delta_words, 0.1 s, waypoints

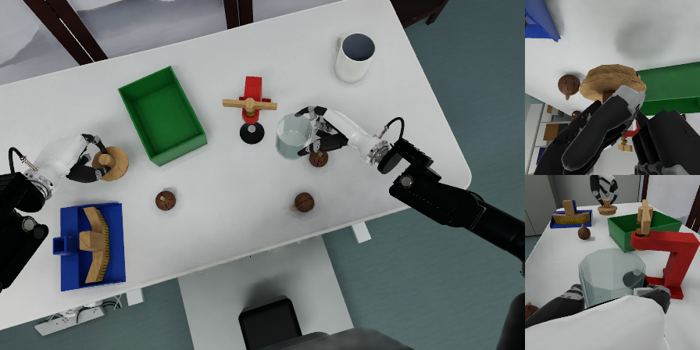R 78 720 295, -93 36 -10, -10 2 99, 76, tips -18 120 191, -11 198 185, -25 143 149, -46 147 143, -68 151 138. L -332 717 233, 63 76 13, -20 0 98, 23, tips 44 118 189, 45 182 194, 49 130 148, 69 135 140, 89 138 129. Camera 810, 0 96 27, 100 0 0

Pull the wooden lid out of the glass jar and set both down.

R right 27 down 21 away 87 tipaway 1 cw 4 tipleft 1 close 17t500500500i500501500 L left 59 down 51 away 8 tipnear 1 ccw 4 close 16t500500500i500500500
